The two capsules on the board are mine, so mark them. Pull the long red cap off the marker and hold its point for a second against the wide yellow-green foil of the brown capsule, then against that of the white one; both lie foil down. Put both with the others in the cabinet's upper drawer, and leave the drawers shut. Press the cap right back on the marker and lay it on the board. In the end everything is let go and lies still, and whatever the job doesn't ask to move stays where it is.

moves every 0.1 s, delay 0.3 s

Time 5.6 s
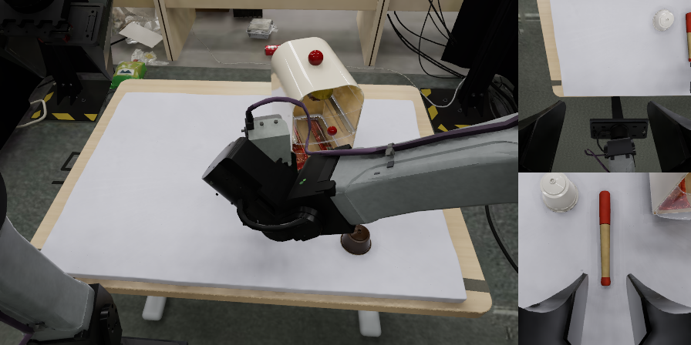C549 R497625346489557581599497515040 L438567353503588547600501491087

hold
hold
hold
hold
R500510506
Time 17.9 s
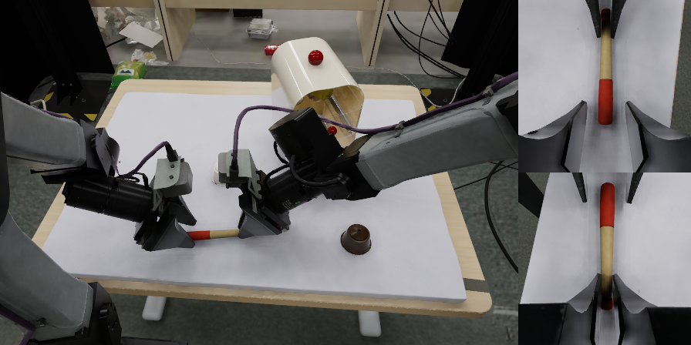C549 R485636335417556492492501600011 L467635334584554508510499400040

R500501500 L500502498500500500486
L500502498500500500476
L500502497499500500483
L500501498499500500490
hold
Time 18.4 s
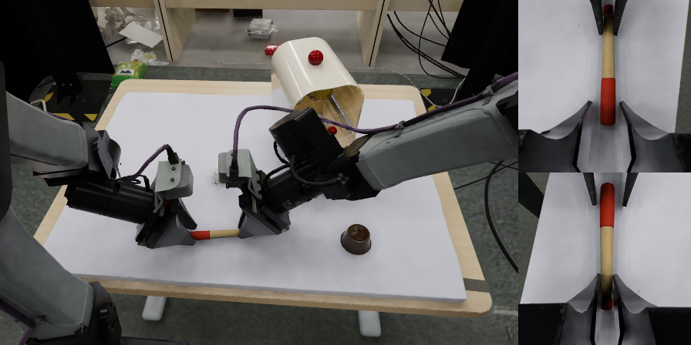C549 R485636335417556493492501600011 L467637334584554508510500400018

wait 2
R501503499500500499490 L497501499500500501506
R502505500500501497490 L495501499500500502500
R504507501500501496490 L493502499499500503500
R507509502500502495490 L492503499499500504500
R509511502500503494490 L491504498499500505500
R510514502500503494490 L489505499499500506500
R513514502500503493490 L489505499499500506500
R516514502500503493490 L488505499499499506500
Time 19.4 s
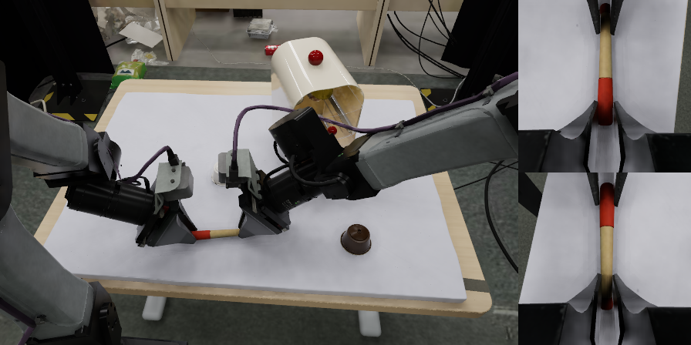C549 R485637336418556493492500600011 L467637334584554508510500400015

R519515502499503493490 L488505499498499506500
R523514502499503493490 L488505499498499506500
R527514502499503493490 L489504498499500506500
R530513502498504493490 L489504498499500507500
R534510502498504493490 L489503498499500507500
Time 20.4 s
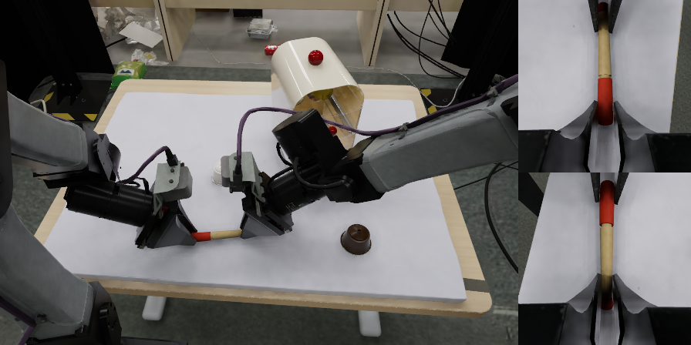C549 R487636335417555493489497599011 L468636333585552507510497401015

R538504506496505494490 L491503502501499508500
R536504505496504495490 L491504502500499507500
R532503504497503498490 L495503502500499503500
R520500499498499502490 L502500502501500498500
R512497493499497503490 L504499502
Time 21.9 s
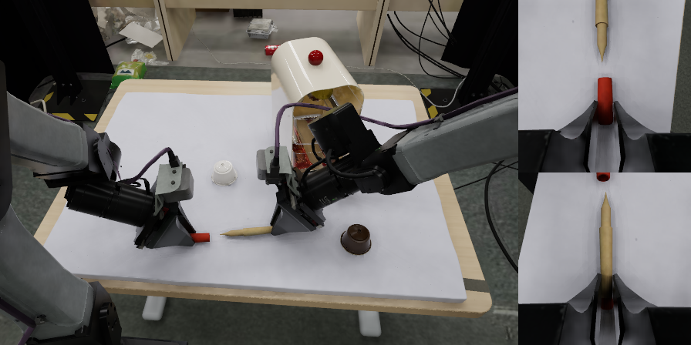C549 R499636337417556492492501600011 L467637333583555507509498400015

L501499499
hold
hold
hold
R502488500500501500490 L500501499
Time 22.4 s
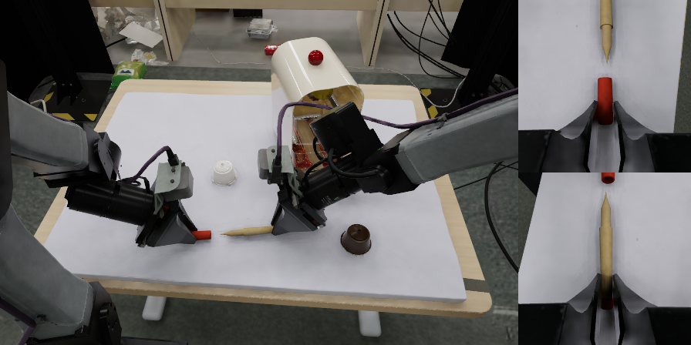C549 R499636337417556492491501600011 L468637334584554508509499400015

R504476500 L500502499
R516469501503504503490 L500502499500500501521
R527469502505506504490 L500502500500500501521
R535475501506508505490 L500501501500500501514
R535479503508508506490 L499493502
R534479505510508508490 L499484502
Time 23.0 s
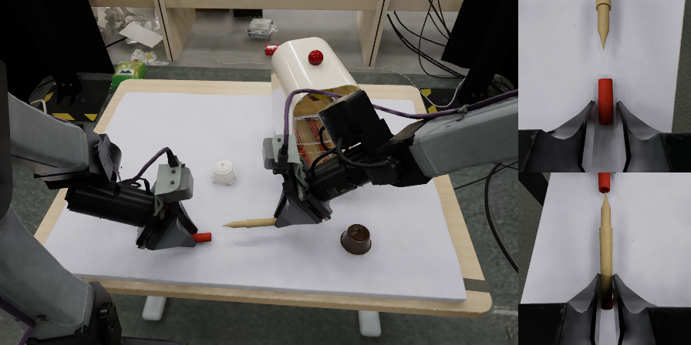C549 R506627336416554497495498600011 L468637333584554507509499400035

R533477508511508509490 L499477502
R521480509510506508490 L499476503
R520478510511505509490 L504474505500495501500
R523478508512506509490 L510474504498491501500
R532477507512507509490 L514471506498488501500
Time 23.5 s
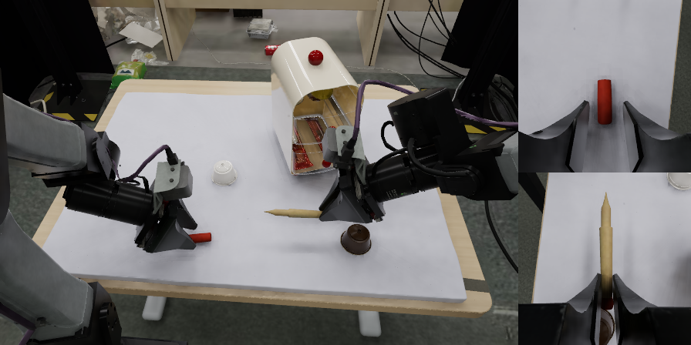C549 R521621335413549510507491599011 L468634334584554508509500400035

R522478508511505508490 L511480506498489501500
R521477509511505508490 L511488508496486501500
R525479507511505508490 L512494510495483501500
R533478506511507508490 L514493513497481503500
R523479506510504507490 L508492517500483503500
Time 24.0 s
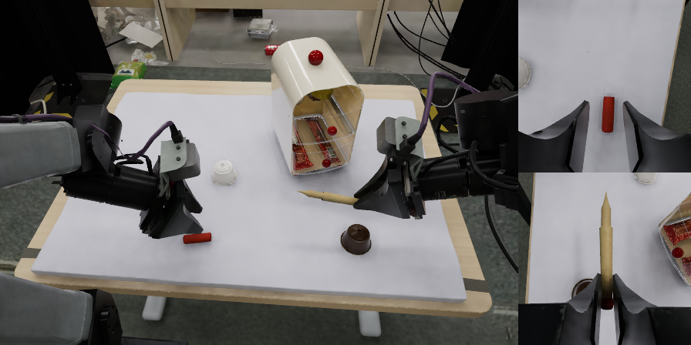C549 R533614336411540523517482597011 L473625334583553516519499402035

R522479505511504507490 L507491522501480504500
R526480504510504507490 L508491524501478504500
R534479504511506508490 L512490523502477504500
R524480504510504506490 L507489524504480503500
R523481502510503506490 L506487527504478503500
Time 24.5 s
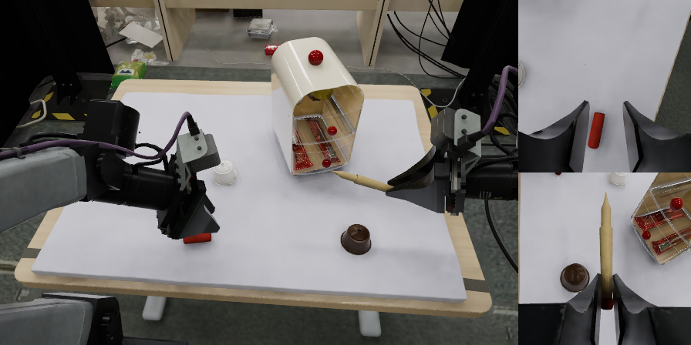C549 R547608336412530536529475592011 L480624333580556523532493406035

R527481502510503506490 L508486528505477503500
R535478503511506507490 L513484527505476503500
R525481502509503505490 L508483528507478501500
R523481501509502506490 L507480531508475501500
R526480501509503507490 L510476533508473500500
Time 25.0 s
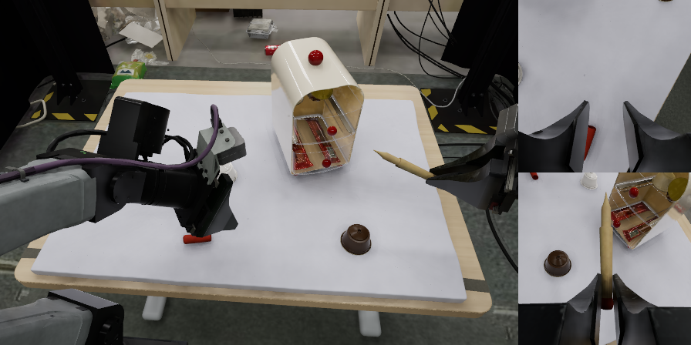C549 R563600338415516550543466584011 L487623334572561533548491413035

R532480501508505507490 L515474532509474500500
R528478500508503507490 L520468537509470500500
R524478500508502506490 L523464543510465499500
R514485500505500504490 L527460545511462499500
R505490501503499503490 L526460545511459498500
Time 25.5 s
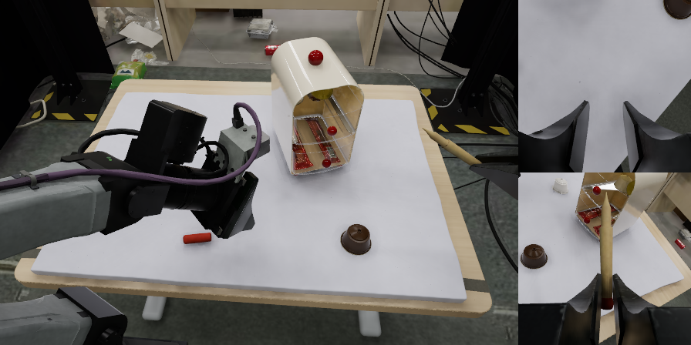C549 R575595338419506558552461576011 L492624335561566543563492423035

R500495502 L524460544511458497500
R500499503 L522462541510458497500
R501500504498500502490 L520465537509458498500
R502501504497501502490 L519466534508459499500
R502501504497501502490 L519467531508459500500
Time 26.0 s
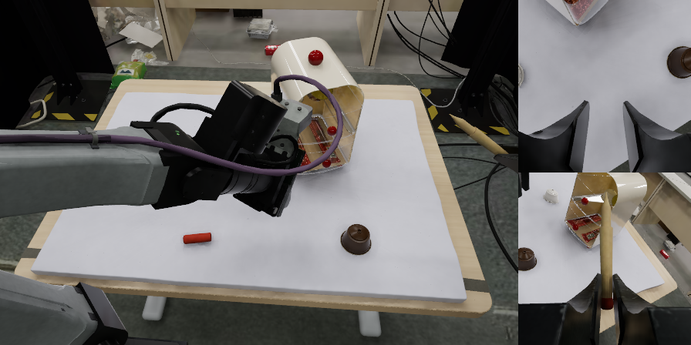C549 R578590336418499558552456573011 L506617343541568561585497447035

R501500503 L517469528508460500500
R501498503 L515471526508461501500
R501498502 L510474523507464502500
R501499502 L503477519508470502500
R501499502 L498480515508474503500
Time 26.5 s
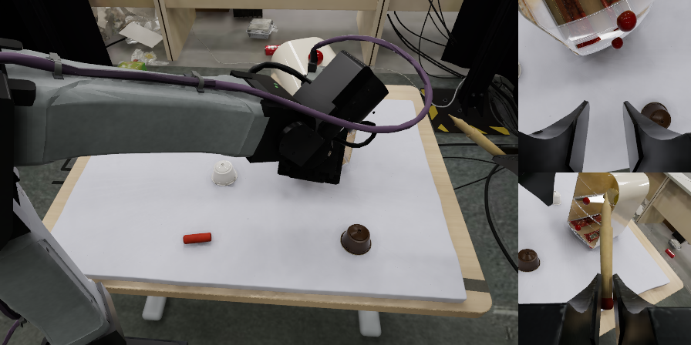C549 R578591337418499557553460575011 L521609351512569572599498486035

R501498501 L497481512508477504500
R501498501 L500481513508480503500
R501498501 L499482513509483503500
R501498501 L497483512509486504500
R501498501 L497483512509487504500
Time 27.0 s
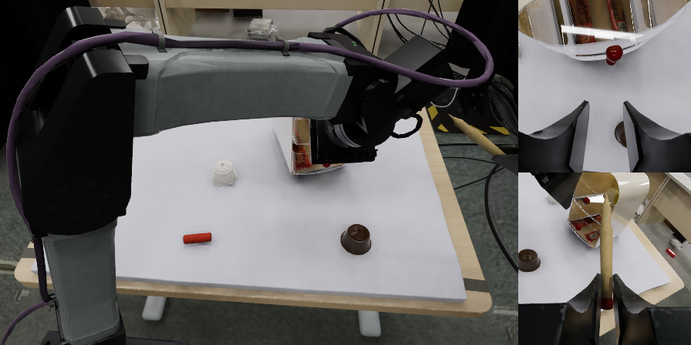C549 R578591337418500557553461575011 L526607354495570572600499508035

R501498501 L499483512509488504500
R501498501 L500483511509488504500
R501498501 L499484511509490504500
R501498501 L496486510509492504500
R500498501 L493487509510494504500
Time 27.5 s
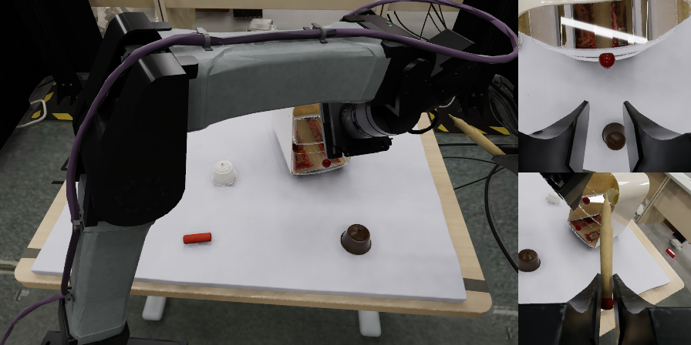C549 R578591337418500557553461575011 L529605355486570570598500520035

L493487509510495504500
L495487510510496504500
L496487511510497504500
L497488510510498503500
L497490509508498503500
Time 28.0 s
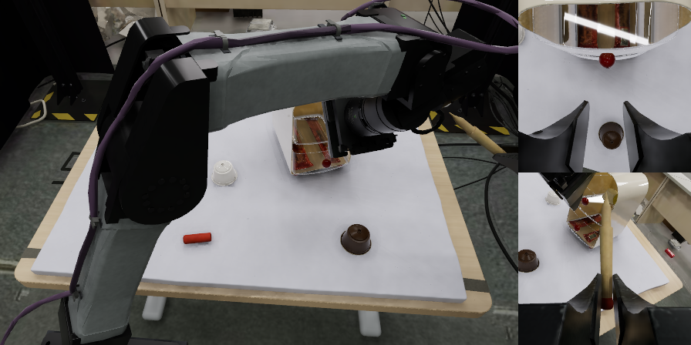C549 R578591337418499558553460575011 L528604355482570569597501524035

L497493507506498502500
L498495506505499501500
L498497503503499501500
L499499502
hold
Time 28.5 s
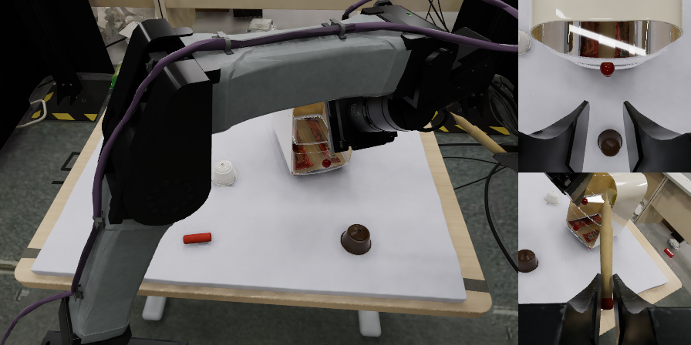C549 R578591337419499558553460575011 L528601357479564574596501527035

hold
hold
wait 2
L499508506
L498513511
L498514511
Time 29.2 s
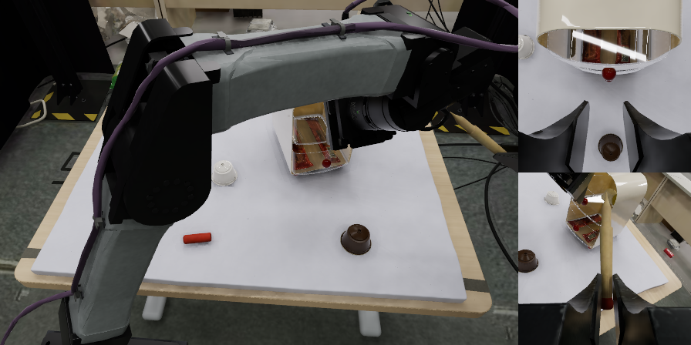C549 R578591337419499558553460575011 L528601358478563574596501527035

L498515513
L497514515
L496516515
L497515513
L499513509
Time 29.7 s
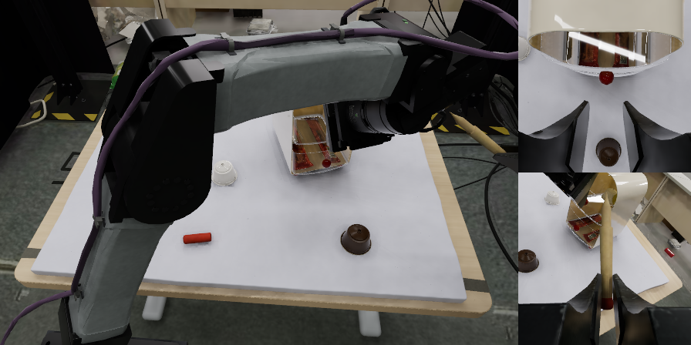C549 R578591337419499558553461575011 L528604361479563575596500527035

L499511508498502501500
L498510509497502501500
L496511511497502501500
L496511511497501501500
L498510508497502500500
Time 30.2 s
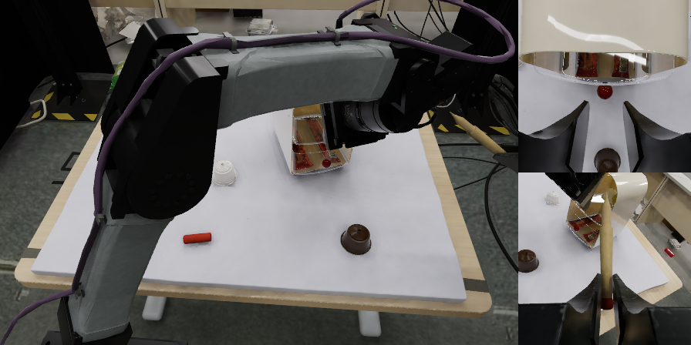C549 R578591337419499558553461575011 L527606364479562575596500527035

L500510504497502500500
L500509502497502500500
L500509501497502500500
L500509501497502500500
L499509501497502500500
